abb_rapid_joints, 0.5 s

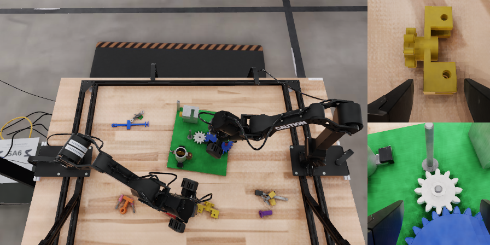R joints -8 95 47 -3 8 10, 86 -68 69, 23 60 -77, 93 -37 -1, 63. L joints -26 120 71 -1 -14 3, -179 -15 30, -3 -66 -75, -92 31 -23, 39. Camera -306 25 1042, 42 0 -91, 0 -100 -1
T_ROB_R: MoveAbsJ [-8.1,94.5,47.4,-3.5,8.1,10.0], vmax, fine, tool0;
T_ROB_R: g_MoveTo 62.5;
T_ROB_L: MoveAbsJ [-25.7,119.9,70.9,-1.2,-14.5,3.0], vmax, fine, tool0;
T_ROB_L: g_MoveTo 39.0;

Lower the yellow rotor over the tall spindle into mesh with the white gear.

T_ROB_R: g_MoveTo 62.1;
T_ROB_L: MoveAbsJ [-25.3,122.4,72.6,-0.4,-14.2,3.4], vmax, fine, tool0;
T_ROB_L: g_MoveTo 38.2;
